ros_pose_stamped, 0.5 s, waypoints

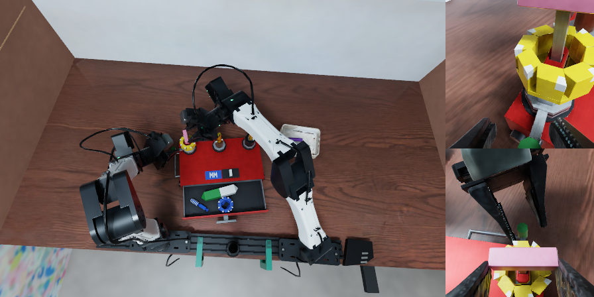R 342 178 166, -26 75 -60, 95 30 -3, 45. L 324 245 97, 59 -66 -47, -76 -65 -4, 34. Camera -15 52 931, 38 1 -92, 7 -100 1
right_pose: {position: {x: 0.3424, y: 0.1784, z: 0.1662}, orientation: {x: -0.536, y: -0.718, z: -0.250, w: 0.368}}
right_gripper: {position: 0.0451}
left_pose: {position: {x: 0.3241, y: 0.2448, z: 0.0967}, orientation: {x: 0.774, y: -0.371, z: 0.474, w: 0.199}}
left_gripper: {position: 0.0341}

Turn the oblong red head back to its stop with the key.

right_gripper: {position: 0.0000}
left_pose: {position: {x: 0.3198, y: 0.2457, z: 0.0818}, orientation: {x: 0.789, y: -0.359, z: 0.453, w: 0.208}}
left_gripper: {position: 0.0194}
